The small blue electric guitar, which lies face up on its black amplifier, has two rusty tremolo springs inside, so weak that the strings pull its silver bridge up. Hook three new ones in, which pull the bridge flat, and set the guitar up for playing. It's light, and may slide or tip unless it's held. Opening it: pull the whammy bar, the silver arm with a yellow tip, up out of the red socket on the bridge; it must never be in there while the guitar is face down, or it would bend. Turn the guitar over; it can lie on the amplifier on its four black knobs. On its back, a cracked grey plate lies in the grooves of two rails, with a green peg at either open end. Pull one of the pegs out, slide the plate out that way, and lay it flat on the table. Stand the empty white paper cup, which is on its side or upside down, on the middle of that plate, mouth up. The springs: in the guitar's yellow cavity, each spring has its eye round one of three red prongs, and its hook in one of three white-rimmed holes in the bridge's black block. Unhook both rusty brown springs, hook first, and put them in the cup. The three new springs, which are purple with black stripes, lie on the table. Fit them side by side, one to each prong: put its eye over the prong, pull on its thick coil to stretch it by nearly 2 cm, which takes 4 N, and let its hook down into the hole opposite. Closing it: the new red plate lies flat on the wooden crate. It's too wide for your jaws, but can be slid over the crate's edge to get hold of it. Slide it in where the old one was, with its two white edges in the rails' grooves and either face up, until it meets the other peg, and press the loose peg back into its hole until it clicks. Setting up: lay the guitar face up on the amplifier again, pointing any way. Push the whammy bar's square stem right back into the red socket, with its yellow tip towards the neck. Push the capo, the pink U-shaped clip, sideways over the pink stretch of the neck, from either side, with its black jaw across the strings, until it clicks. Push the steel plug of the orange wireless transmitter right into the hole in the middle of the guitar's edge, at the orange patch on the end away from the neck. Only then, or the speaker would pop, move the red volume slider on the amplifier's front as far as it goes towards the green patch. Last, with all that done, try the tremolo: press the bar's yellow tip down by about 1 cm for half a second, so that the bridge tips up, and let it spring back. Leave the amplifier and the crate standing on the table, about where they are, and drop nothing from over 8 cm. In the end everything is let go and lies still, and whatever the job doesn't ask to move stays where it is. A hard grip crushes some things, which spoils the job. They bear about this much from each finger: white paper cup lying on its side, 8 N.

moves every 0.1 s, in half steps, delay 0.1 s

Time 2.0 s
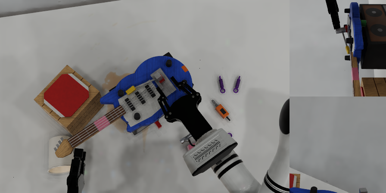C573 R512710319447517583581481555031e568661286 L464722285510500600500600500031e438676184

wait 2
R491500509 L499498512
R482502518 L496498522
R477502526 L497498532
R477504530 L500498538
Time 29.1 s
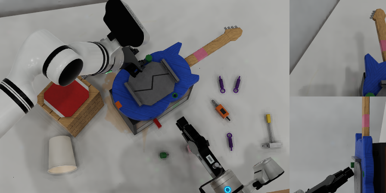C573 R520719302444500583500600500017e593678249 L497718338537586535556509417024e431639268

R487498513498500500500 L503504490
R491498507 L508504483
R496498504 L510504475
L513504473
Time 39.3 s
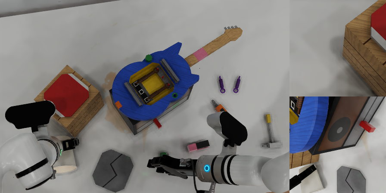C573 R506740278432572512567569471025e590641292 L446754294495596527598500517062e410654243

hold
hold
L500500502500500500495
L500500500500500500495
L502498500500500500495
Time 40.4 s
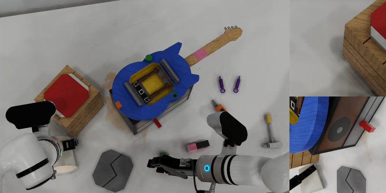C573 R506740278432572512567569471025e590641292 L446754294495596527599500517057e410654243

L503464488507476489500
L507462475512454479500
L514468457515434465500
L526468456521416452500
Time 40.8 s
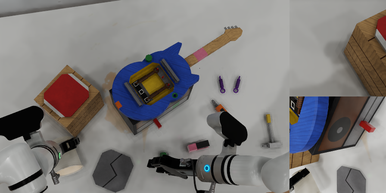C573 R506740278432572512567569471025e590641292 L449746292500594533591486540057e407656235

L536478459518410443500
L549482469516412437500
L555488475513414431500
L554494477511414427500
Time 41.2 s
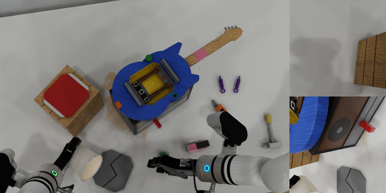C573 R506740278432572512567569471025e590641292 L458739286512585551535449578057e411667207

L550504477508418422500
L553512475506422418500
L547526476502428416500
L550532481502432414500
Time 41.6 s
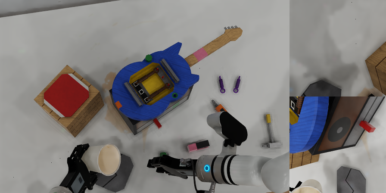C573 R506740278432572512567569471025e590641292 L469740283524571566456447573057e428670180

L544540482500440418500e535494473
L542542484498446419500
L523540492498464441500
L510536497500480464500
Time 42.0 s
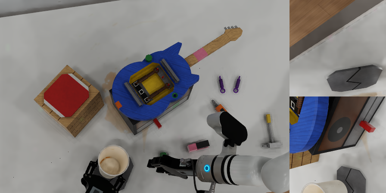C573 R506740278432572512567569471025e590641292 L480748279532555577411490544057e435670175

L502530502501490486500
L498528502
L502516502
L502512500
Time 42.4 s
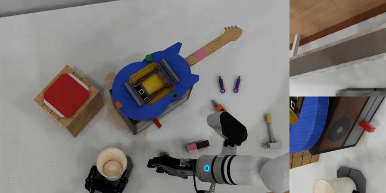C573 R506740278432572512567569471025e590641292 L480755279532551580407500537057e432673181

L502504500e491502511
Le491500507
L496500500
hold
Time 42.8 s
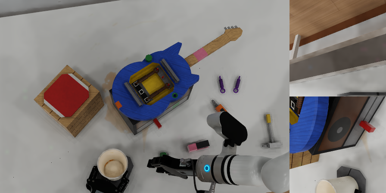C573 R506740278432572512567569471025e590641292 L481756279532551580407500538057e431673183

hold
R500500500500500500491 L498502500500502500506
R500500500500500500491 L498502500500502500506
R500500500500500500494
hold
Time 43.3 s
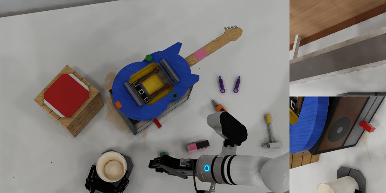C573 R506740278432572512567569471017e590640292 L480756279533551580408500538061e430673183

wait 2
R501490506509490495500 L494498483
R501480514517480490500 L489496471
R499456532532458479500 L479488452
R502438540545440468500 L474480441
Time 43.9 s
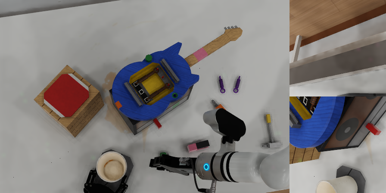C573 R507737279435575511574566485017e584633294 L479755275533551579408500539062e428671182

R497422550549430467500 L470458441499496486500
R495420550547426466500 L469434449499494474500
R495424556545420466500 L465410487496492457500
R495428556542416466500 L470394519491492443500
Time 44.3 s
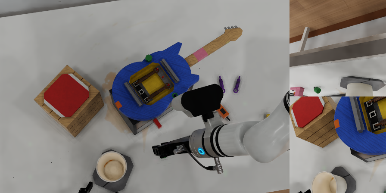C573 R508724287451587507580541544017e564604297 L475744265538546580408517534062e418662179

R494442566537414467500 L484402565492492439500
R493454568533410467500 L497422590490494437500
R495470572527410466500 L518442602487498426500
R495482572523410466500 L530460603482500420500e496534624
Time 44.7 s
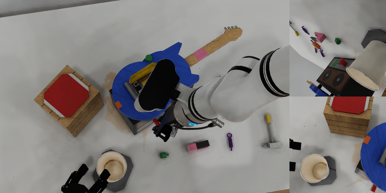C573 R508714299470595504538508592017e555588289 L473726277551531580426564522062e405657194

R499498570515410467500 L538472608481504422500e524548623
R502512562509408467500 L542478605481508424500
R505522551503424472500 L541486592482510434500
R500526536498436476500 L543488578488512443500
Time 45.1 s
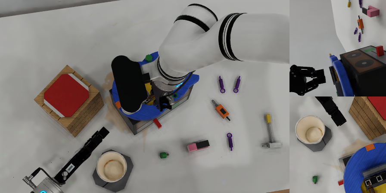C573 R507713313490600502470496595017e550594292 L477723298564512576475597506062e409665218

R502522520500460484500 L536494548492510463500
R499518508499478492500 L534492523498508480500e559534518
R500508502498488496500 L519496508499504490500e530518501
R500504502 L510504497
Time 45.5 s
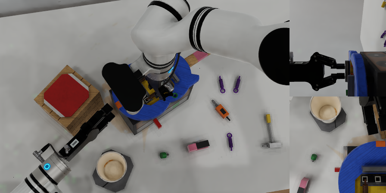C573 R507716317500600500444500583017e544603293 L481722308569500572499600501062e422673228

L504502496
hold
hold
L504500498
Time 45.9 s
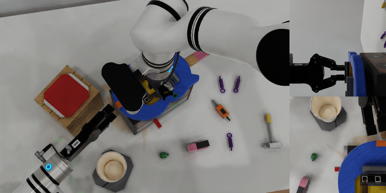C573 R507716317500600500444500583017e543603293 L481722307570500572499600501062e423674228

hold
hold
hold
hold
L507500507498500500469
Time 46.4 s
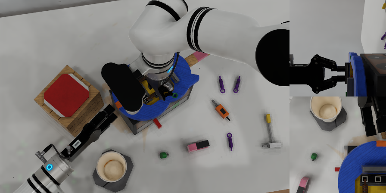C573 R507716317501600500444501583017e543604293 L482722307570499572500600501062e423674228

L513500513498500502469
L516498522500500502480
L517498528
L520496524
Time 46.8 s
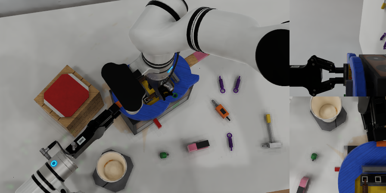C573 R507716317501600500444501583017e543604293 L485723310570501572499600499031e423674229

L516494518e511508495
L505496511e505506490
L505506494
hold
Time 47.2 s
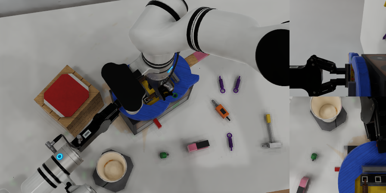C573 R507716317501600500444501583017e543604293 L487722313570501572499600500031e425675230

hold
hold
L500500502498500500470
L500500502498500500470
L496500502500500500483
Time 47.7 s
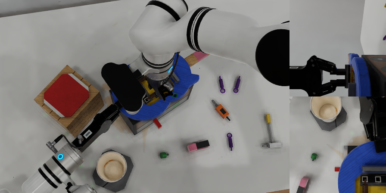C573 R507716317501600500444501583017e543604293 L488722312570501571500600499018e425675230

L496502502500500500483
L500502502500500500483
hold
hold
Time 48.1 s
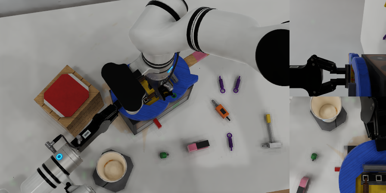C573 R507716317501600500444501583017e543604293 L487722313570500571500600500018e426675230

hold
hold
hold
hold
R498510500
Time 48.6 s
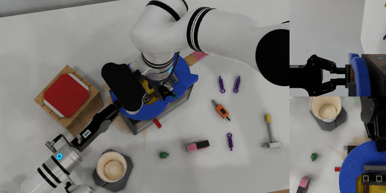C573 R507716317501600500444501583017e543604293 L487722313570500571500600500018e426675230

R498520500498502502500
R498524500
R498526500
R498522500
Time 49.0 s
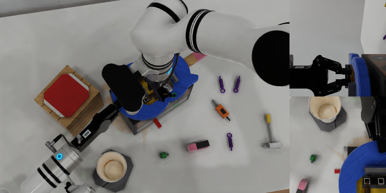C573 R506720317500600499445501583017e543606294 L487722313570500571500600500018e426675230

R500520500
R500514500
R502508500
R502504502
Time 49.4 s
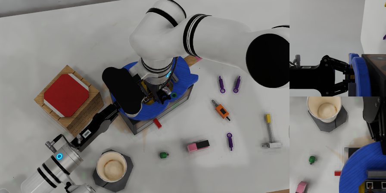C573 R506723317500600499445501583017e542609294 L487722313570500571500600500018e426675230

hold
hold
hold
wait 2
R500500500500500502483
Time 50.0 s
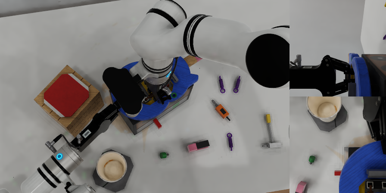C573 R506723317500600499445501583017e542609294 L487722313570500571500600500018e426675230

R500500500500500502483
R502498500500500500493
R500498500500500500493
R500500500500500500493
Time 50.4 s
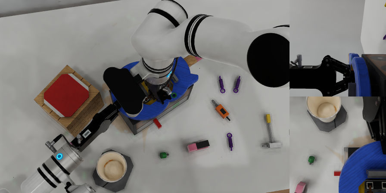C573 R506724317499600499445501583008e543609294 L487722313570500572500600500018e426675230

R498500500
R498498498
R496498498497500506493
R494496497495500510493
R496494500490502515493
R496492498488502519493
R502494502490504517493
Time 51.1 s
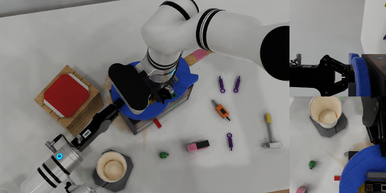C573 R505723317492599494443500583008e547609296 L487722313570500572500600500018e426675230

R504494504490502515493
R507498507493502509493
R517504512
R515504510
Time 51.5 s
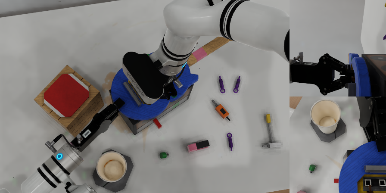C573 R507722318484598489444500583008e554611298 L487722313570500572500600500018e426675230

R515502510
R509494507
R504484502
R500474502
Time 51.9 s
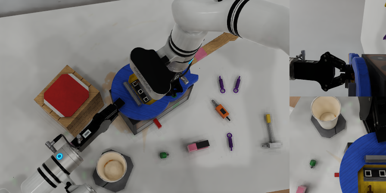C573 R510721319484598489445500583008e556611298 L487722313570500571500600500018e426675230

R496466502
R496468502
R496474502
R496486500
